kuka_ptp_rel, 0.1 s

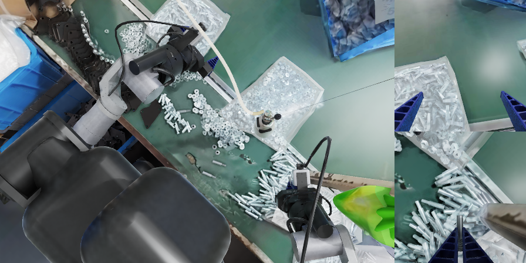R joints -31 -79 57 -120 -56 39 -83, 315 -234 66, 31 35 -89, 75 -66 1, 8. L joints 4 8 2 -120 13 54 96, 439 231 113, 81 -10 -58, -13 -99 -1, 103. Camera 184 7 1171, 5 6 -100, 69 -72 -1

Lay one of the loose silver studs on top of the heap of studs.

R: PTP_REL {A1 0.15, A2 0.68, A3 0.24, A4 0.76, A5 0.44, A6 -0.25, A7 -0.18}
R: GRIP(0.0)
